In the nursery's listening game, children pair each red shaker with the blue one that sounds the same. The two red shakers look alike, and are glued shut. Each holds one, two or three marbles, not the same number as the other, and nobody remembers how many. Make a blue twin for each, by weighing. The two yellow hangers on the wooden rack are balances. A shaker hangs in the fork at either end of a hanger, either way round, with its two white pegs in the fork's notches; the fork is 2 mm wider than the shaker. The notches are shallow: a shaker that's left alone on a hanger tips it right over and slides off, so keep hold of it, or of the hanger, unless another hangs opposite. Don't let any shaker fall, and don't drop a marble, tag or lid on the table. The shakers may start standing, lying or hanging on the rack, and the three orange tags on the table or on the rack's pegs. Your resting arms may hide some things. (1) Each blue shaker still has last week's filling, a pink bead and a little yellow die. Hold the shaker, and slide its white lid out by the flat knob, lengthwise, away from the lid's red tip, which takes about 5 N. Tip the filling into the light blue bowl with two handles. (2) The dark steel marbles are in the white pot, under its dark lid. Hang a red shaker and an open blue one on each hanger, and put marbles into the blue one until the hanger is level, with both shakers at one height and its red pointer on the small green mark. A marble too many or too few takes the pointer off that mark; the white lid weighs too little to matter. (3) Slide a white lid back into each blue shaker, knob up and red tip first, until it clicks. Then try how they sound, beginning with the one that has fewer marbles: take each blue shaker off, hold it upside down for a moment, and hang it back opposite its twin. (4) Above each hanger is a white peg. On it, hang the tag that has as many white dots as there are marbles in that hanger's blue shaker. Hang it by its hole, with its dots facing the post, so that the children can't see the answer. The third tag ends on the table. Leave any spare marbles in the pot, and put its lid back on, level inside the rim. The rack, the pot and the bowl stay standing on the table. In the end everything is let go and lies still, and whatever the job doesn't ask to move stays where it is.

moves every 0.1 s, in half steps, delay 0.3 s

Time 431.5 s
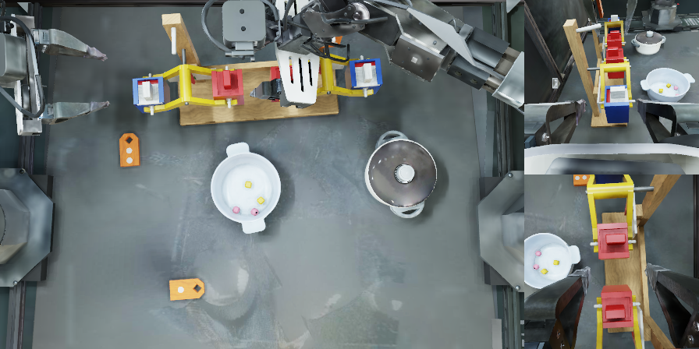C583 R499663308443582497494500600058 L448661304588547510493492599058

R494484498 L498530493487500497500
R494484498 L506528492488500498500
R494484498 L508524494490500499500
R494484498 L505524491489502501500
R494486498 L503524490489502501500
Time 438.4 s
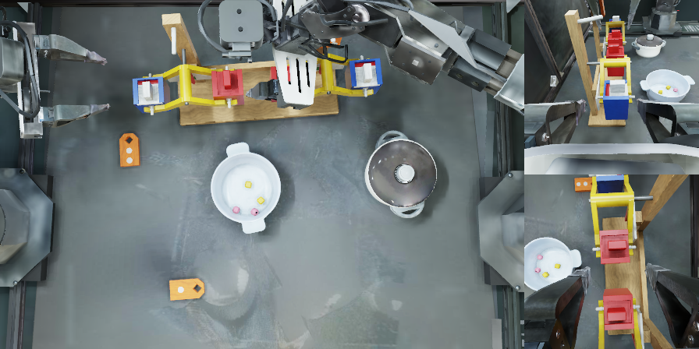C583 R498661307442581497493498600058 L447665304590543510491495600058

R473552495 L523538485492502501500
R474548496 L532536487492502501500
R477542499 L532534490493502502500
R483534499 L526530491493502502500
R486526501 L522528493494502500500
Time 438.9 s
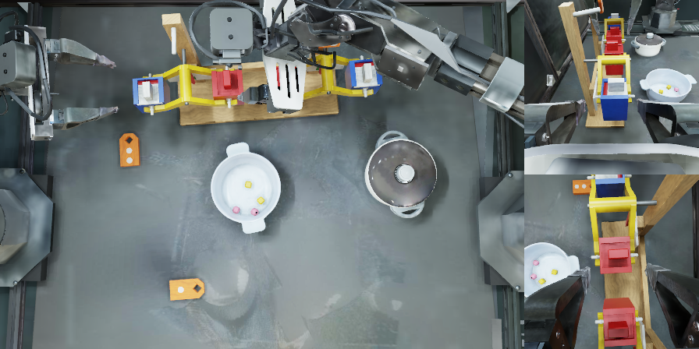C583 R494665307441581498494498600058 L450668304590543509492496600058

R489522501 L518524494
R490520499 L516524493494502500500
R490518499 L516522493493502502500
R493516499 L512520492493502502500
R493514499 L512518492
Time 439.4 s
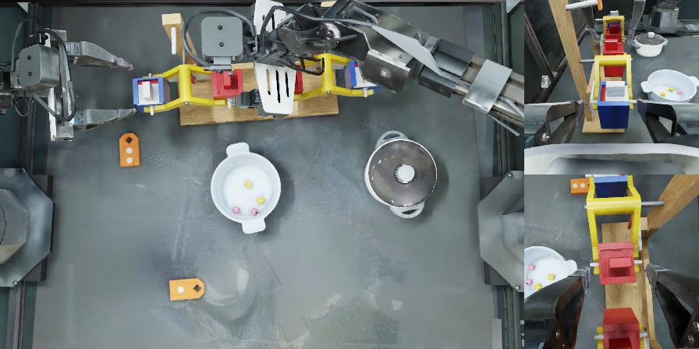C583 R492670307441581498494498600058 L455671304590542509492496600058

R494512500 L514516496
R494512500 L514516493
R497512500 L510512495
R497514500 L507512495
R497508500 L504510495
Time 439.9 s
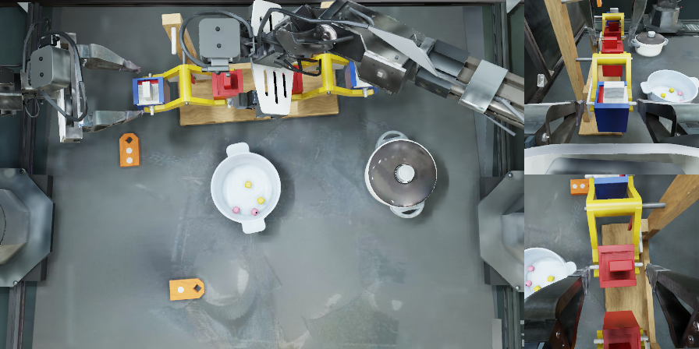C583 R491670307441581498494498600058 L457673303590543508492498600058

R497508500 L504510495
R497508500 L504510495
R498508499 L502510494
R498508499 L502510494
R498508499 L504508495
R498508499 L504508495
R498508499 L502510494
R498506499 L502510494
L502510494
L502510494
